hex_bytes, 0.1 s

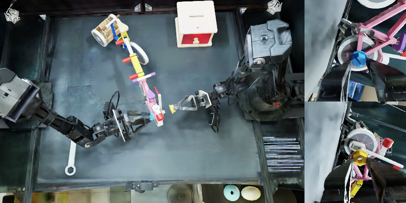R 76 819 238, -93 4 -36, 8 -95 -30, 22. L -22 812 199, 92 4 38, -11 -92 37, 24. Camera 914, -1 95 30, 100 1 0

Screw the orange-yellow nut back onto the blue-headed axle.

80080781C800800800FFF800800800800800800FFF
